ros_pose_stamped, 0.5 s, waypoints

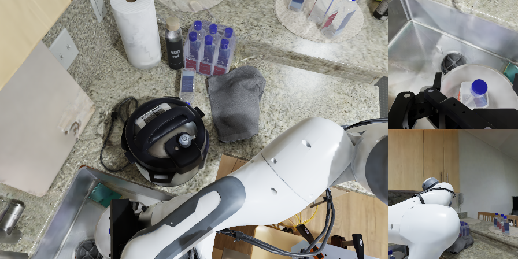R 707 10 282, 68 32 -66, 42 -91 0, 87. Camera 485 -5 1014, 11 -44 -89, -96 -27 1
pose: {position: {x: 0.7071, y: 0.0104, z: 0.2816}, orientation: {x: -0.889, y: -0.195, z: -0.404, w: 0.090}}
gripper: {position: 0.0870}

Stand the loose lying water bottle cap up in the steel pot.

finished: true
